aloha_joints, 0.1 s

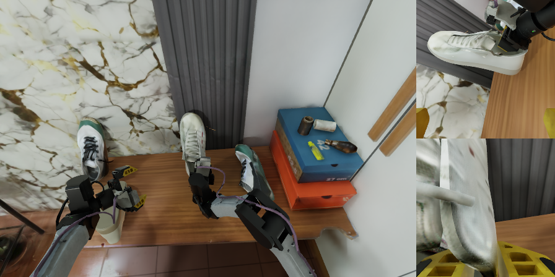R joints 42 135 83 43 50 10, 517 -9 116, 99 -13 -10, -14 -99 -6, 17. L joints 9 77 48 1 57 77, 364 225 231, 60 -76 -25, -59 -21 -78, 94. Camera -56 4 872, 69 -5 -72, -8 -100 -2
[0.151, 1.336, 0.835, 0.026, 0.999, 1.349, 1.00, 0.739, 2.364, 1.456, 0.749, 0.866, 0.177, 0.18]

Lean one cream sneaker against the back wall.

[0.151, 1.336, 0.835, 0.026, 0.999, 1.349, 1.00, 0.727, 2.395, 1.470, 0.705, 0.827, 0.180, 0.00]
